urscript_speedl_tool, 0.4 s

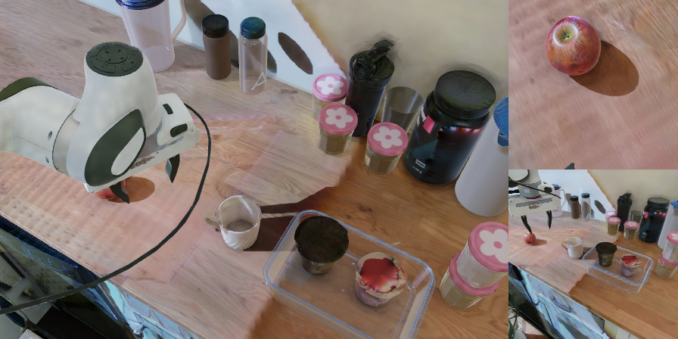R -194 738 506, -7 99 11, 85 0 53, 78. Camera 882, 0 81 59, 100 0 0

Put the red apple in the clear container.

speedl(in_tool([0.118, -0.052, 0.004, 0.04, -0.17, -0.27]), a=5)
rq_move(0)
